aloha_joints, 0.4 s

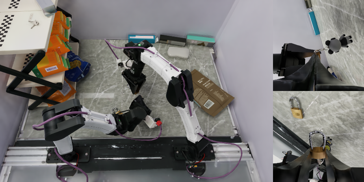R joints 37 133 129 -87 -20 -4, 298 -15 126, -22 26 -94, 62 -70 -34, 29. L joints -73 98 42 30 -38 81, 247 -44 125, 80 -50 -35, -22 29 -93, 1. Camera -202 26 943, 51 -5 -86, -3 -100 4
[-1.270, 1.716, 0.729, 0.517, -0.657, 1.411, 0.01, 0.647, 2.318, 2.244, -1.523, -0.343, -0.077, 0.33]

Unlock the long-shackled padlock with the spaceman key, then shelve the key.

[-1.278, 1.712, 0.731, 0.497, -0.658, 1.334, 0.00, 0.650, 2.318, 2.244, -1.531, -0.334, -0.102, 0.00]
